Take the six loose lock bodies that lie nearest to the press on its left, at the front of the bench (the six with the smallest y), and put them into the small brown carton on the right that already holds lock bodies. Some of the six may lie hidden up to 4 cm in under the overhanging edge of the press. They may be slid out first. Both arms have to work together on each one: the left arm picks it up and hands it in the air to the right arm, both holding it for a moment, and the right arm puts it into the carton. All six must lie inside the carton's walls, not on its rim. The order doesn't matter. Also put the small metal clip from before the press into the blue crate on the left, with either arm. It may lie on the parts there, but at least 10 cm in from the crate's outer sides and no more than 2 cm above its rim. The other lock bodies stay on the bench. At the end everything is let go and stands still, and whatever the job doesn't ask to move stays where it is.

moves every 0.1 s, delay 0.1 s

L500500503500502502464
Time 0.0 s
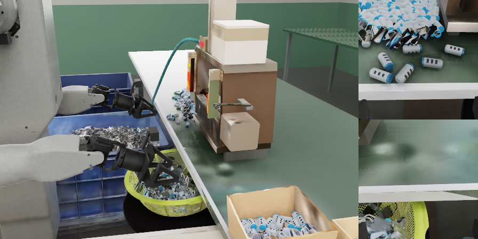C520 R499621468590538520521501402089e343608440 L478618585593534516518497402089e322609550

R501498499 L502500507501504503464
R501498499 L504500516501509507477
L505498519502509507500
L508496528504513510500
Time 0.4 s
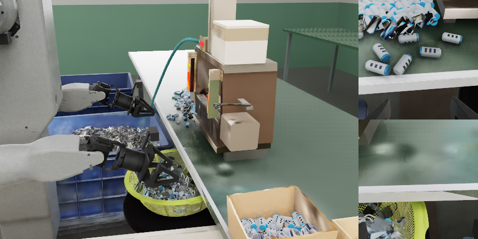C520 R499621468590538520521501402089e343608440 L477620588591542508510497401051e323609557

L510502531503518514500
L513506537502523518500e528488605
L517507538503520516500e530486598
L519508536503517514500e532484588
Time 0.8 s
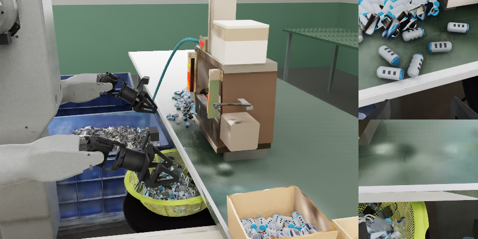C520 R499621468590538520521501402089e343608440 L479620594585553492492498400051e328609578

L519508526503512510500e528487566
L518507519503507506500e523491544
L513503510502503502500e514495523
L507501502
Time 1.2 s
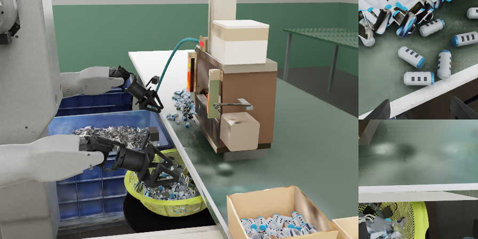C520 R499621468590538520521501402089e343608440 L484623602577562485480500402051e335605598

L503503498
L502501499
L502499501
Le500498504
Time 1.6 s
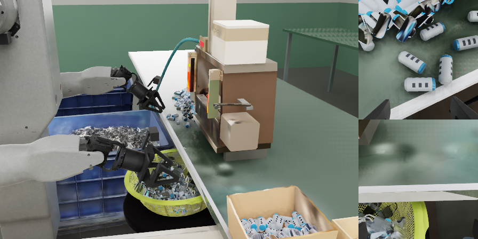C520 R499621468590538520521501402089e343608440 L486623602577562484479500402051e337605599

hold
hold
hold
hold
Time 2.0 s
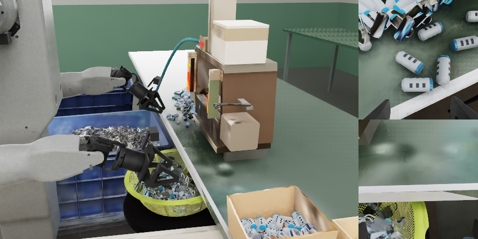C520 R499621468590538520521501402089e343608440 L486624602577562483480499402051e337605599

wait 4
L501503500
L502505499
L504510499
L507512499500499500500
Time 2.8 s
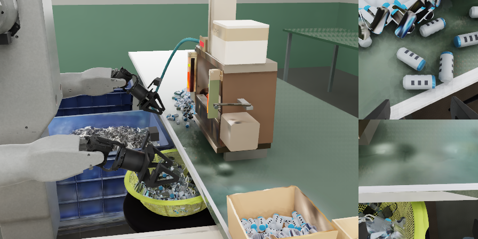C520 R499621468590538520521501402089e343608440 L486626602576562484480499402051e337605600

L509509499
L510504498e508500505
L511500497e508499507
L510499498
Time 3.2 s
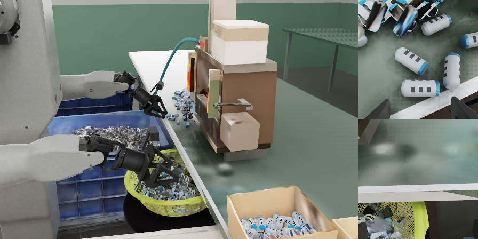C520 R499621468590538520521501402089e343608440 L489629602577563485481499402051e339606599

L509499500
L508498498
R501500501499498499460 L506498498
R501499502498497497460 L505499499e503497507
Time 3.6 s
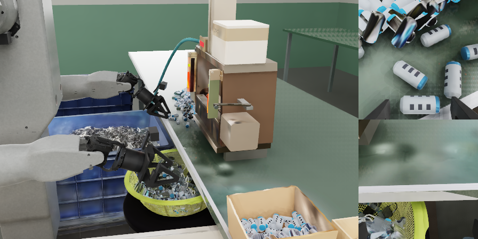C520 R499621468590538520521501402089e343608440 L491629601577562484480499402051e342606601

R504496505492490491460 L503499500e501496508
R507495508488483486479e513495449
R508497509484479483495e520494439 L500500500500500500460
R509496508483479483500e525492440 L500499500500500499460
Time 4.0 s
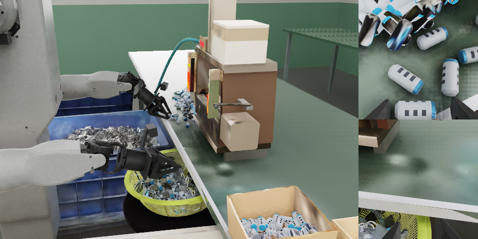C520 R501619471591529528532492406032e345608431 L492629600576562484480499402051e343605603

R507497506487484487500e521494457 L500499500500500499462
R508495509487482486500e526493458 L500499500500500500468e499496508
R509494510484479483500 L501499500500500500468e500495510
R510494512483477481500 L498496501500500500468
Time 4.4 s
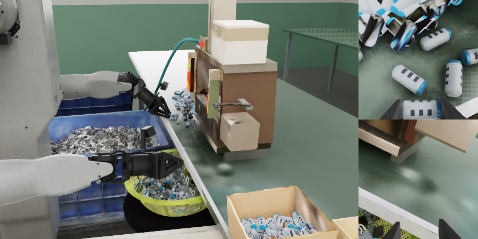C520 R503617473587518545548466419032e352605412 L493629601577562485481499402032e343605603

R512493509482477480500 L496494500
R513492508482477480500 L489486499
R512492509483477480500 L484477500500501500490e485488514
R512492510483477480500 L487479484499506499490e488485520
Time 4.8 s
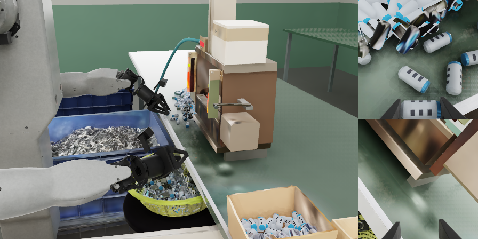C520 R506615479572509569557435449032e367601397 L492626602577562485481500402032e342604605

R513492509483478481500 L493485471499511499490
R513491509483478481500 L504490452498517498490
R513490508483478480500 L512492436497521497490
R513491508483478480500 L518490431497523496490
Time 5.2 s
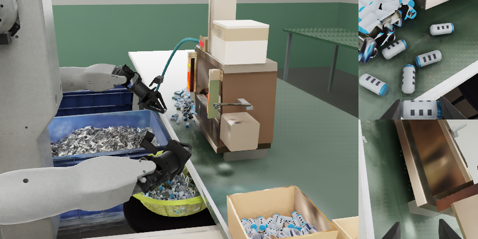C520 R509612485545511588544411489032e387597387 L488621587573560469463497407032e341599613

R514491509483478480500 L521487436497522495490e542496519
R515490510484478480500 L522489439497522495490e546497515
R515490511484478480500e555479491 L521490437497523495490
R514493514486482483500e551477491 L523489432497524495490
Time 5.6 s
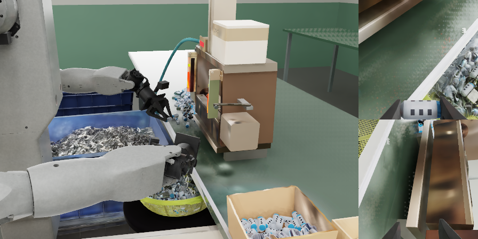C520 R512611489521523595517403520032e404593385 L494618559562554443435494424032e355599617

R513496514486483484500e548478494 L524488432497523495490e559505492
R512495508491489489500e536481494 L519490447497517496490e547505491
R510495509495494493500e527484495 L520490447497517496490e548505487
R507497503498498497500 L516491465497512497490
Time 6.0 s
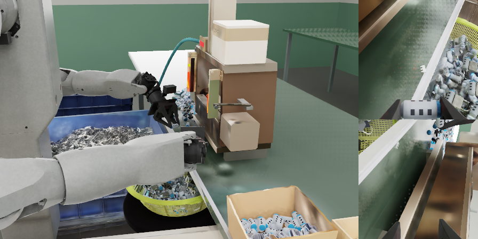C520 R514610495508533594498406533032e418587383 L499616537547550427417495444032e372600615

R506499504499499498500 L518491464497512497490
R502503503e512486492 L513494472498509498490
R501504505e514483490 L515497461498512498490
R505499501 L518492448496517496490
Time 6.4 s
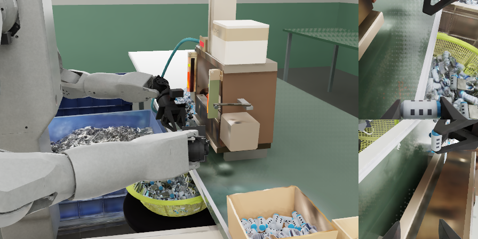C520 R514612498507534594496406534032e423584383 L504616525536547419410495457032e385601611

R510492498 L522491448497517496490
R504496500e509488493 L526488457497513497490
Re510485491 L523491473498509498490
R502499497 L521494484498506498490
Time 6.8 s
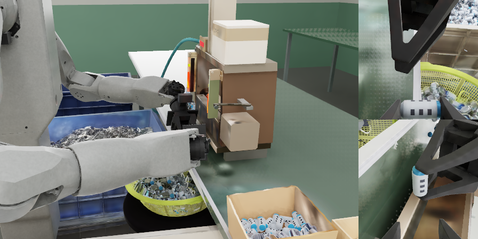C520 R514612499506534594495406534032e426580380 L510613504516542411402498481032e403601601

R508494496 L513498493
R505495499 L507500497
R499501500e506489494
R498503500e506489494
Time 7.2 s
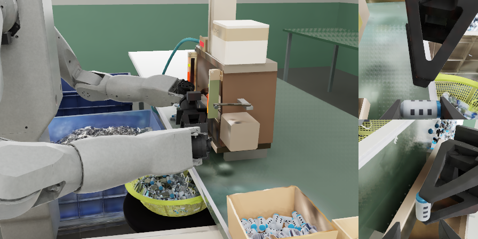C520 R515611498507534594494406535032e428578379 L516611502514540410401500484032e410599597

R502499497
R505495498
hold
R497504501
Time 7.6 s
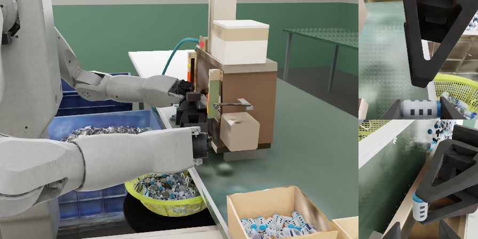C520 R516610498507534594494406535032e429576378 L515611501514540410401500485032e410599597

R498503500
hold
hold
hold
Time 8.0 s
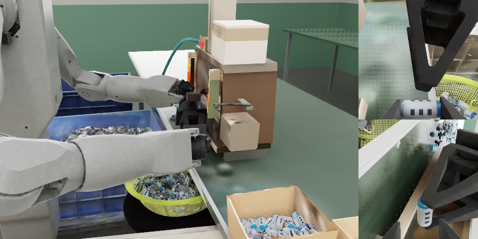C520 R515611498507535593494407535032e429576378 L515612501514540410401500485032e410599597

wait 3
R500500503
R501500506
R502501512
R503503515e511499506
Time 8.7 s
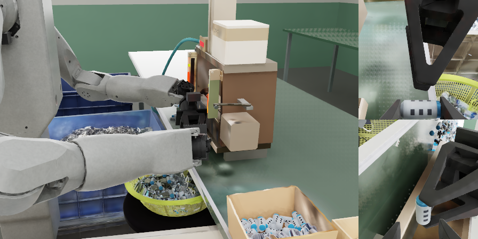C520 R515611498507535594494407535032e429576378 L515612501514540410401500485032e410599597

R501503517e512498506
R502500513
R504497508
R501499506
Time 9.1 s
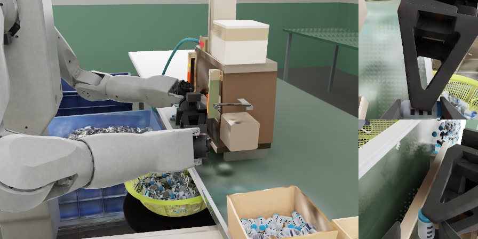C520 R516613503507535593495407536032e433575380 L515612502514541410401500484032e410599598

R500500504500500500468e505495499
R500501502500500500468e506493498
R501498501500500500483
R501499500500500500488
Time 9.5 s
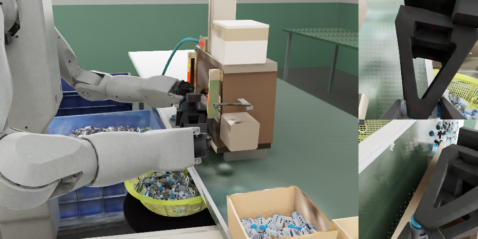C520 R516613505508534594495406535013e434575380 L516612502514541410401500484032e410599598

R500500500499500500488
R499500500500500500488e503496498
hold
hold
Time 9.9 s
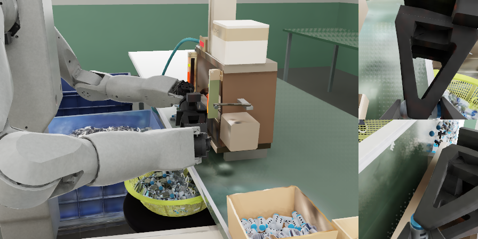C520 R516613505507535594495406535013e435574380 L516612502514541410401500484032e410599598

L500500500500500500519
L500500501500500500519
R503500493498501501490 L493500507501498500517
R507499486497503501490 L487501513502495501500
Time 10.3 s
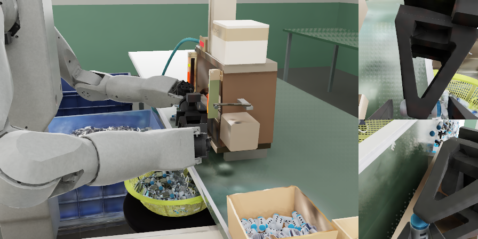C520 R516613505507535593495406535013e435574380 L515612502514541410401500484046e410599598

R515496469495506502490 L478504530502490502500
R521495456493509504490e498472478 L475509546503485504500
R528490442491512505490e496466473 L473513558505483505500
R522489461494508502490 L480512539504489504500
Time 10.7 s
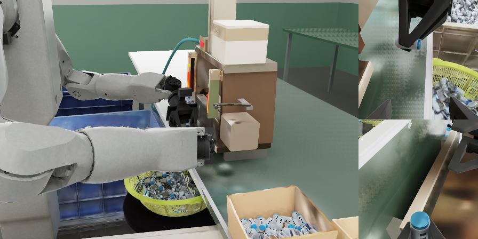C520 R522613492514543589505410543013e434567374 L509612514528543414405499468049e397601606

R521489459494508502490 L481509538503489503500
R511495477496505502490 L488503526501491502500
R516496463493507504490 L483502536502489502475
R513496472495506503490 L488508531503491503475
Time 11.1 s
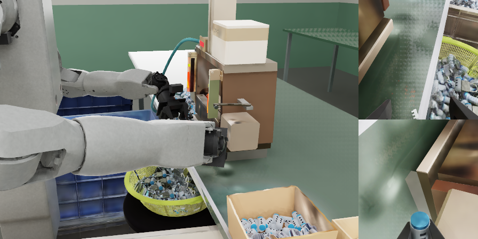C520 R529610478520551583513414550013e433559368 L504612529540547421412498453044e382600613

R520491459494508502490 L482511545503487504485
R528490446492512504490 L480509558504481505500e450496511
R532490434489514506490 L477507572505477505500e441494511
R536488428489514505490 L472514577506476506500e439491511
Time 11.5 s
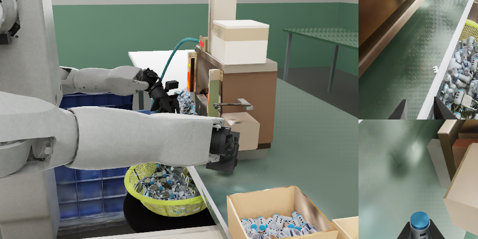C520 R537608460526562574525421557013e432552364 L501614547553551433423497437023e369599618

R535489431489514505490 L471515581506474507500e440489509
R533495434489514505490 L472514585506473507500e442489506
R532497436490514505490 L472513587506473507500e446490502
R531499437491514506490 L477516577505476506500e457493498
